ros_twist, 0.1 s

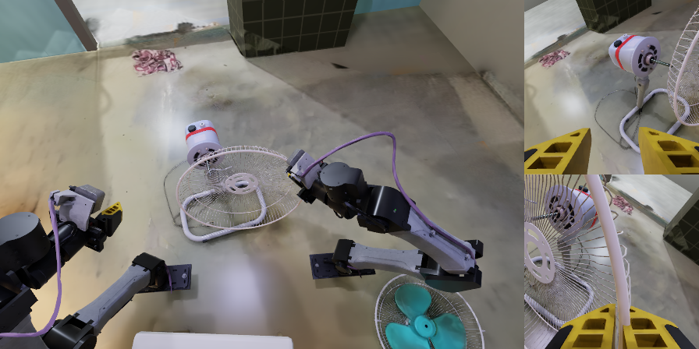R 176 -135 497, 76 51 -39, 64 -68 36, 2. L 90 285 553, 85 -30 -43, -43 -88 -22, 35. Camera -165 -34 1088, 49 -3 -87, -7 -100 -1

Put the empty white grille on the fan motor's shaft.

right_twist: {linear: {x: 0.066, y: 0.157, z: -0.023}, angular: {x: -0.35, y: -0.01, z: 0.25}}
right_gripper: {position: 0.000}
left_twist: {linear: {x: 0.000, y: 0.000, z: 0.000}, angular: {x: 0.00, y: 0.00, z: 0.00}}
left_gripper: {position: 0.034}
